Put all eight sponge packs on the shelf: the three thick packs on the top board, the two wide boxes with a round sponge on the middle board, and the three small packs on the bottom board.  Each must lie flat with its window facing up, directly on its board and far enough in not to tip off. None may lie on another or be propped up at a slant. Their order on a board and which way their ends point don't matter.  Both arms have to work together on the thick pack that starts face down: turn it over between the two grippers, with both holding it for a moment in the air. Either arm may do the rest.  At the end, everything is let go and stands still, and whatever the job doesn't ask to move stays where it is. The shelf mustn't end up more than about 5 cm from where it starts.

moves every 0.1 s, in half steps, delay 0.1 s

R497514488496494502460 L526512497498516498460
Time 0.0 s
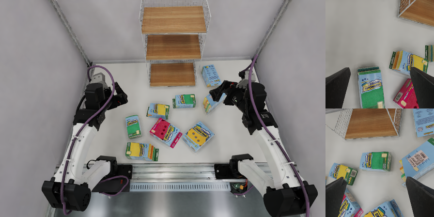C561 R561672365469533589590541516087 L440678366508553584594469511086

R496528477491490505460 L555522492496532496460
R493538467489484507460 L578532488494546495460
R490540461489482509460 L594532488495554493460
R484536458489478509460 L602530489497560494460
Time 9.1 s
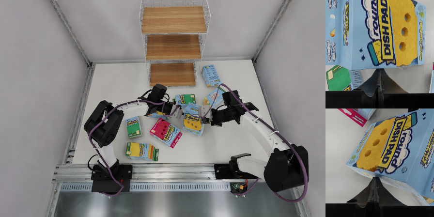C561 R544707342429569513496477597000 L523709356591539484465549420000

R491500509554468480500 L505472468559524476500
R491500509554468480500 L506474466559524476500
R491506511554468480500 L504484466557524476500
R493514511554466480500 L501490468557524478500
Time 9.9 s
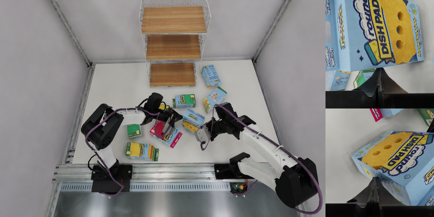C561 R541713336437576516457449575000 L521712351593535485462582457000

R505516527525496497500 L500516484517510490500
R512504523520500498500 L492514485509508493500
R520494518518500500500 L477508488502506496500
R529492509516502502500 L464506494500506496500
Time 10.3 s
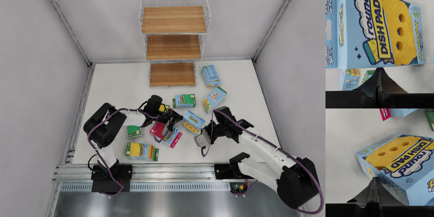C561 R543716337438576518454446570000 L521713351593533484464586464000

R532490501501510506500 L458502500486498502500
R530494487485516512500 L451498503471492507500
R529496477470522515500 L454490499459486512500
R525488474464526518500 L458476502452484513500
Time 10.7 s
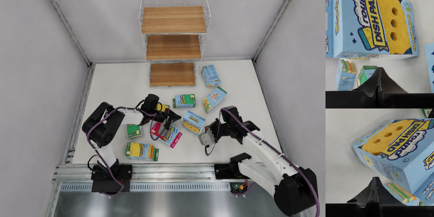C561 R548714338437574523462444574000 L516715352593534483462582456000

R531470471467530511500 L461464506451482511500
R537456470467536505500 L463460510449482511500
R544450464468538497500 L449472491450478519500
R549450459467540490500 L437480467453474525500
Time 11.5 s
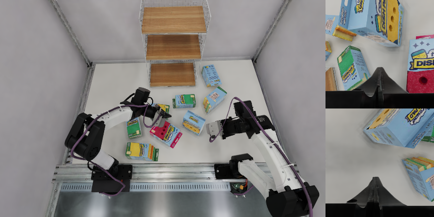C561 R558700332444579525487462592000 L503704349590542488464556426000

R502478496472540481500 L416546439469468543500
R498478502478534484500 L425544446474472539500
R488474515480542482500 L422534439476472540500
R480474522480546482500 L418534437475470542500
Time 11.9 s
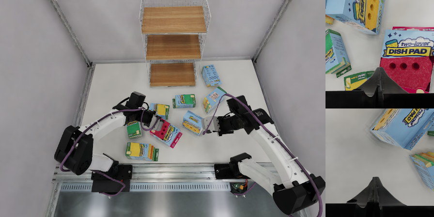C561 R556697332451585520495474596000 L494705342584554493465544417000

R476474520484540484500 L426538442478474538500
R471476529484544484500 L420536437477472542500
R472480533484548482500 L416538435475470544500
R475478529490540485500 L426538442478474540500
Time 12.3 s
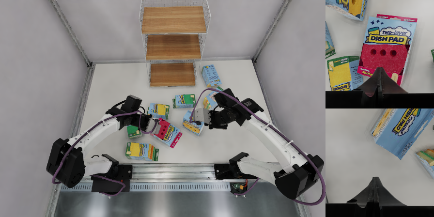C561 R549694334460590515505486599000 L486705335576565497468532411000

R470480533490542485500 L418536437478472540500
R472486533488544483500 L412538434475470544500
R477488530492538485500 L422538443478472540500
R473492531490538485500 L420536439478472540500
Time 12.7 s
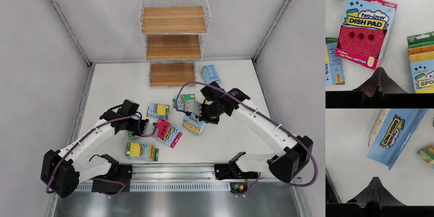C561 R542692339467594513518493598000 L477706328566575498474521406000

R479494526492538483500 L422534443480472540500
R475492528492536485500 L421532445482474538500
R484494520495528487500 L438530457485480531500
R492496515495526487500 L444528464487480529500
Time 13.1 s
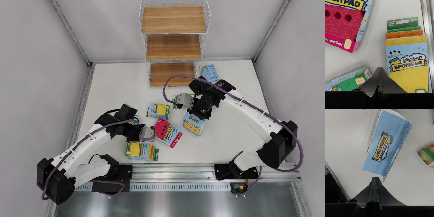C561 R537692343474596510529498596000 L470707321557582498480511403000

R495494513497522490500 L449528468489482527500
R490494517499520490500 L453524471491484525500
R490498515499518490500 L454520475492486521500
R495498512499518490500 L458520477494486521500
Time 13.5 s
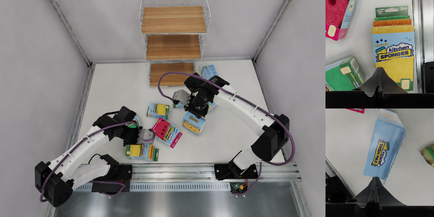C561 R535692344477597508536501593000 L465708317550586497485505401000

R497496512501516490500 L462520480494488519500
R497494512501516490500 L464518482496488518500
R495494512501514490500 L466516482496488518500
R497496512501514492500 L467516484496490516500
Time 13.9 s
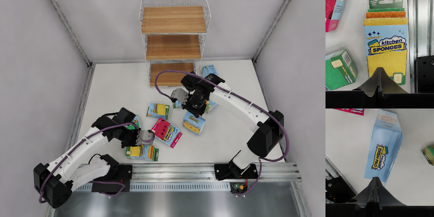C561 R533692345479598506540502592000 L463708315547588496488502401000

R501496508503512492500 L473516489499490514500
R505496507505510492500 L479516494499492512500
R505494507505508494500 L482516496501494510500
R505494507507506495500 L482516496501494510500
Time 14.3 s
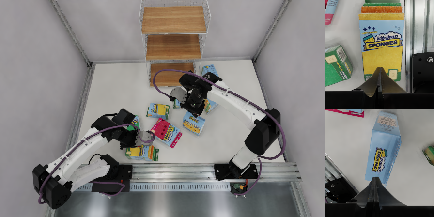C561 R532692346480598506542503591000 L462708314545589496489501401000

R505494507507506495500 L484516498501496510500
R503496506505506494500 L484514496501496508500
R504496504504504496500 L488514497499496506500
R502498504 L492510497
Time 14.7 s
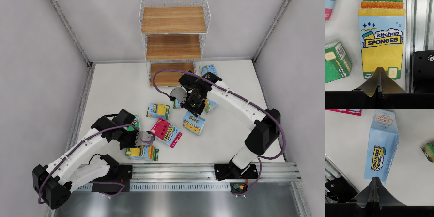C561 R533691346482598508544500590000 L460710314542591497491501400000

L498504498
hold
hold
hold
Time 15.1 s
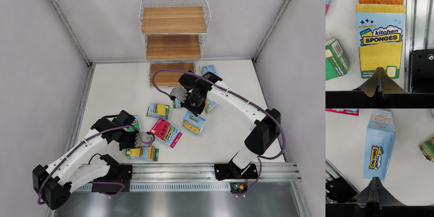C561 R533691346483598509544499590000 L459710314541591497492501400000

hold
R498502498500500500540
R500502498500500500540
R500502498500500500540
R500502500500500500540
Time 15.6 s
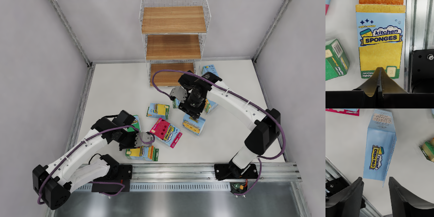C561 R533691346483598509544499590042 L459710314541591497492501400000

R500502500500500500540
R502502500500500500530
R502502500500500500508
hold
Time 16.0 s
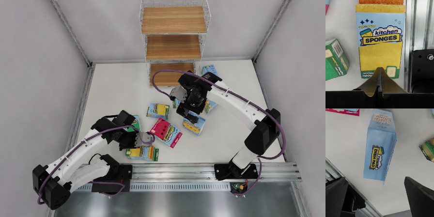C561 R533691346483598509544499590085 L459710314541591497492501400000

hold
hold
hold
hold
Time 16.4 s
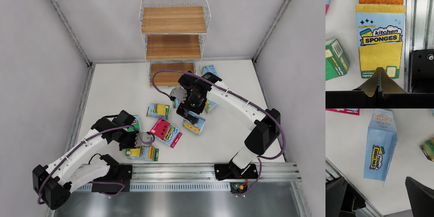C561 R533692346483598509544500590085 L459710314541591497492501400000

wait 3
R502504498504514500500
R505510494508528497500
R506532497510530497500
R502540500510524499500
R497544506510516503500
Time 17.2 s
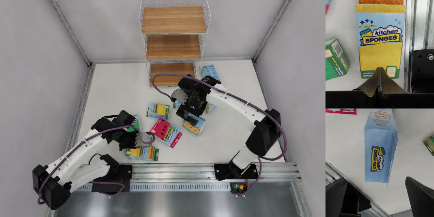C561 R535697344487599511553497585085 L459710314541591497492501400000

R493526511510510505500
R491520513510506505500
R491514513510504505500
R495516510508504505500
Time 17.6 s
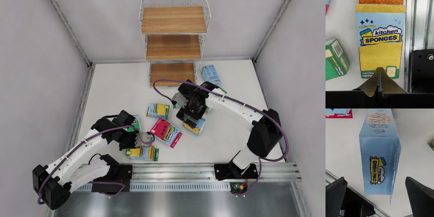C561 R535703345487598513556496583085 L459710314541591497492501400000

R497516506506502503500
R497512508506502503500
R497508508506502503500
R497508508506502503500
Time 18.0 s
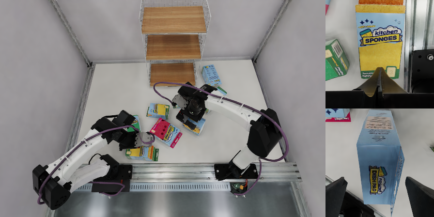C561 R535706345487598513556496583085 L459710314541591497492501400000

R497510506506502503500
R499508506
R499502506
R497494508
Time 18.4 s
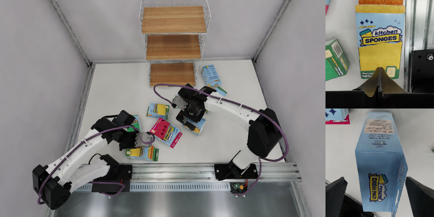C561 R535709345487598514556496583085 L459710314541591497492500400000

R497492506
R499492506
R500492504
R500494502
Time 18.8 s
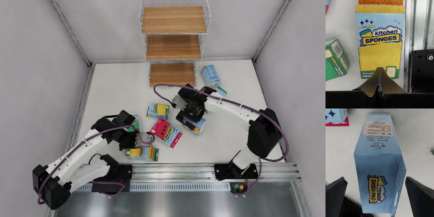C561 R534708346486598515556495583085 L459710314541591497492500400000

R500496502
hold
hold
hold
R500500500500500500460
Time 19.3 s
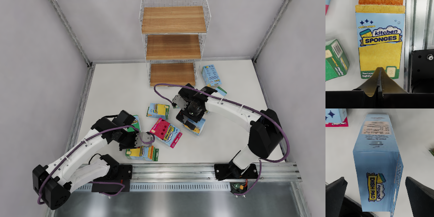C561 R535708346486598516557494582085 L459710314541591497492500400000

R500500500498500500460
R500500500498500500460
R500500500498500500460
R498500500500500500460
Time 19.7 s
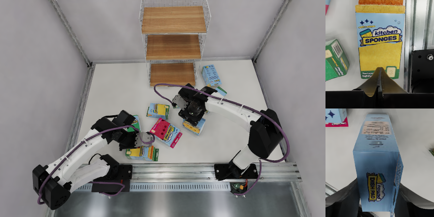C561 R535708346486598516557494582039 L459710314541591497492500400000

R498500500500500500462
R498500500500500500463
R500500500500500500463
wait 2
R498456504500504504490
R497414506501506506490
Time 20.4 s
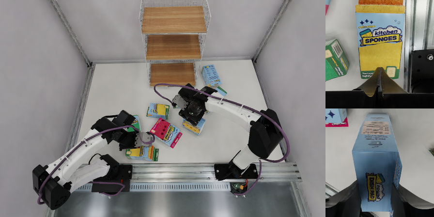C561 R535708346486598516557494582038 L459710314541591497492500400000

R497406514504516519490
R499424514505524527490
R507458509503532530490
R501470510504534537490
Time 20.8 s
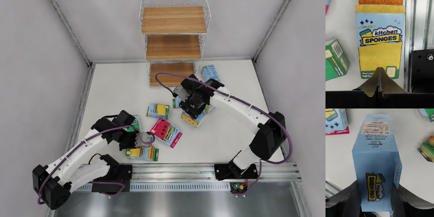C561 R534695350479595524566496575038 L459710314541591497492500400000

R490476515506536541490
R484480520507536543490
R479478526511536545490
R477476530513536548490
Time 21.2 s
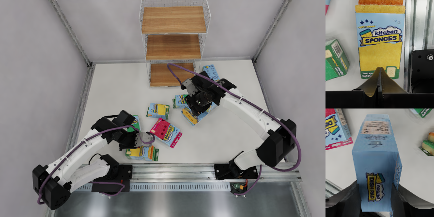C561 R535691352469589533579505562038 L459710314541591497492500400000

R477472532515536548490
R474468535515536548490
R474466539517534548490
R474468539517534550490
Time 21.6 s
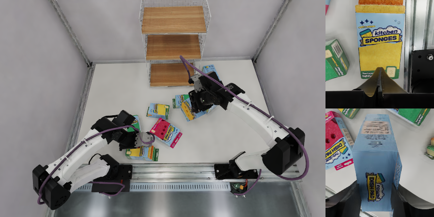C561 R534688355460580545587517547038 L459710314541591497492500400000

R475466542517536550490
R477462542519536550490
R475458544519536550490
R479458546521536550490
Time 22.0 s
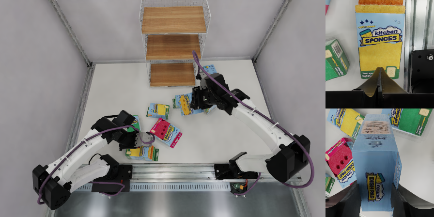C561 R532686359455569557589533532038 L459710314541591497492500400000

R481456546521538548490
R483456548521538548490
R487452549523540547490
R489450551523542547490
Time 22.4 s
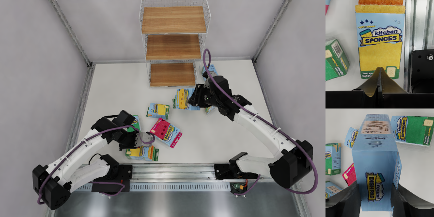C561 R530683363453556568585549518038 L459710314541591497492500400000

R491450549525542547490
R491448549525542549490
R489448545525542549490
R489444545525542549490
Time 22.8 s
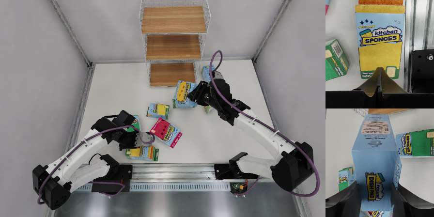C561 R530681368459544580577563505038 L459710314541591497492500400000

R491440543527544549490
R495440544527544549490
R497446544525544547490
R499450544523544547490
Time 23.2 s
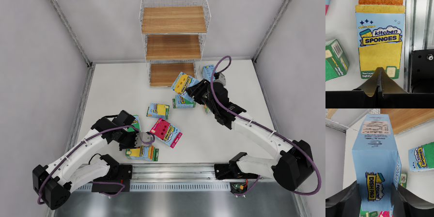C561 R528675372468530590564577497038 L459710314541591497492500400000

R499454544523544547490
R502460540521544547490
R504460539521546547490
R506458537521546548490
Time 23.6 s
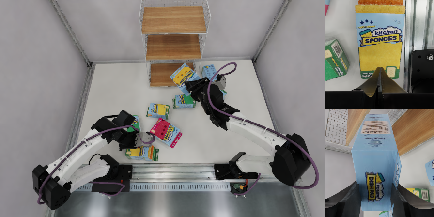C561 R526671378481518597547588492038 L459710314541591497492500400000

R506458535523546549490
R509454533523546549490
R509448533523546549490
R509442533525546551490
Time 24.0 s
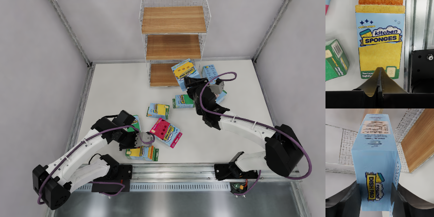C561 R526671383499511599530595489037 L459710314541591497492500400000

R509434533525546551490
R509438529525546551490
R510452519520534538490
R509466509515522526490
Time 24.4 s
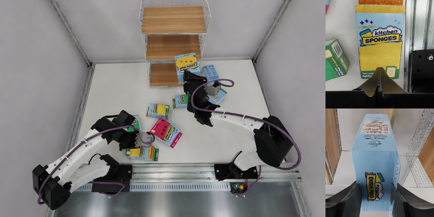C561 R525664388517504599508599494037 L459710314541591497492500400000

R510478501510512515490
R504480500507508511490
R500486500505504507490
R498486500505502507490
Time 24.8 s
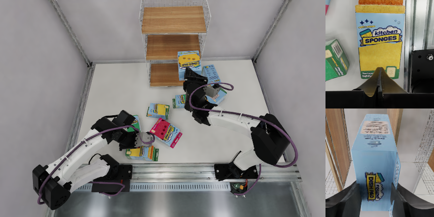C561 R527662388522503598503600497037 L459710314541591497492500400000

R496490500
R494494499
R494498501
hold
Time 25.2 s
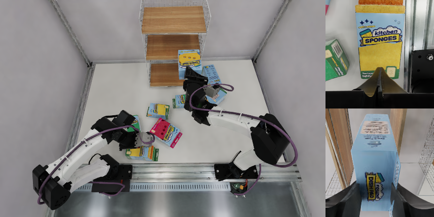C561 R526661388522501598501600499037 L459710314541591497492500400000

hold
hold
hold
R499504528 L500500500500500500540
R498506554 L500500500500500500540
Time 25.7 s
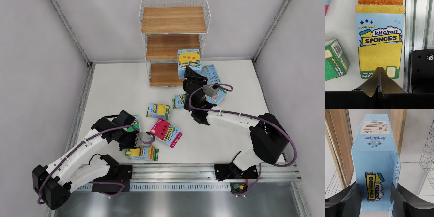C561 R526661388522501598501600499037 L459710314541591497492500400006

R496510580 L500500502500500500540
R498514590 L500500500500500500540
R495512586 L500500500500500500540
R491508582500492500490 L500500500500500500531
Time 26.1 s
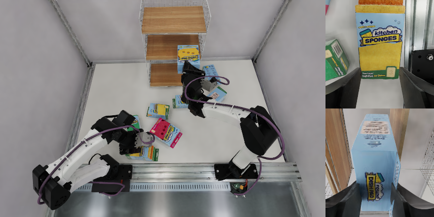C561 R526664401525502597502600498037 L459710314541591497492500400076

R492506572502492500490 L496526502500502500509
R495508564502492500490 L492550501
R496508540500494500490 L492548503
R497510532500494500490 L499546510
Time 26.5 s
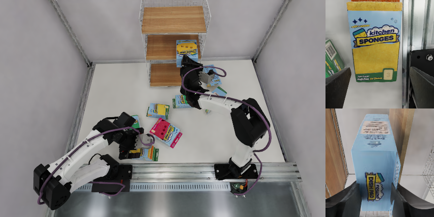C561 R525666411524502597502600498037 L457716311538592493491496400085

R497506526 L508536519507502493500
R501506528 L508542515507502495500
R502506522 L507534511504504496500
R504506517 L504536500
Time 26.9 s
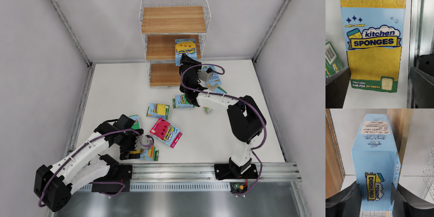C561 R524667415523502597502600497037 L459720316542591500492504400085

R503502510 L497540490494502501500
R503500508 L494542483490502503500
R503502508 L488542479487502507500
R505504509 L487540474485500508500
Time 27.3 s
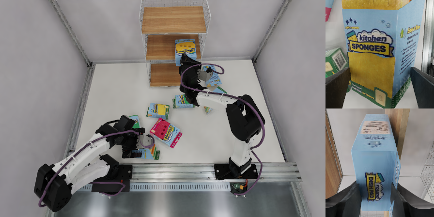C561 R524668415522502597502600497037 L460722318545589504491509401086

R505504511 L485544472485500508500
R505506511 L485548472485500508500
R505504509 L486540478487500509500
R505504507 L498514496
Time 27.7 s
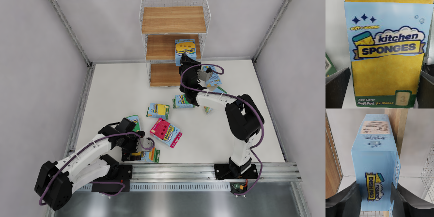C561 R524668416522502597501600498037 L458728313540591496490500400086

R505502507 L505502507
R505502507 L505500507
R505502507 L504500504
R505502507 L504500504
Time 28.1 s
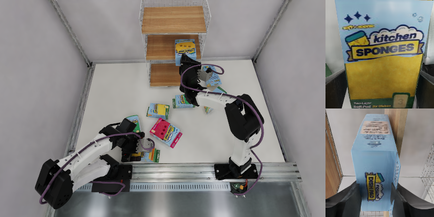C561 R524668416522502598501600498037 L458728313540591496490500400086

R504502504 L504500504
L502500502
L502500502
hold
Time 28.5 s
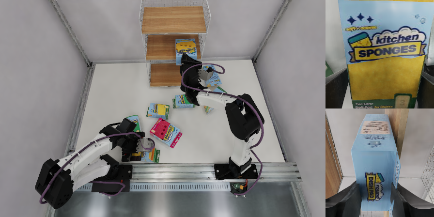C561 R525668416522501598501600498037 L458728314541591497490501400086

hold
hold
hold
R500502500500500500540 L500500500500500498460
R500502500500500500540 L500500500500500498460
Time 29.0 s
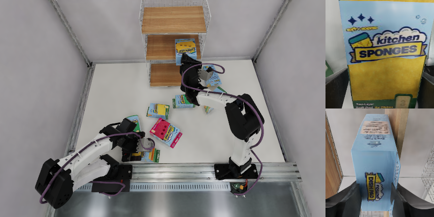C561 R525668416521501598501600498038 L458728314541591497490501400075

R500502500500500500540 L500500500500500500460
R500504500500500500513 L498500500500500500460
R500506500498500500509 L498502500500500500460
R500506500498500498506 L498500500500500500460
